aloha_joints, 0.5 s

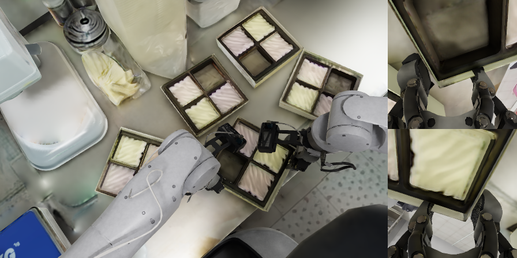R joints -135 -19 109 -131 -27 -2 62, 207 -307 36, 7 21 -97, 57 -81 -13, 56. L joints 15 -91 6 -76 17 -9 -68, 296 -117 34, -12 -18 -98, -99 -5 13, 57. Camera 225 -2 881, 22 -18 -96, -64 -77 0
[0.262, -1.588, 0.100, -1.321, 0.292, -0.165, -1.190, 0.47, -2.348, -0.329, 1.907, -2.278, -0.473, -0.031, 1.089, 0.46]

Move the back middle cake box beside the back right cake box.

[0.313, -1.509, 0.082, -1.510, 0.301, 0.169, -1.191, 0.46, -2.246, -0.120, 1.810, -2.179, -0.414, -0.223, 0.996, 0.45]
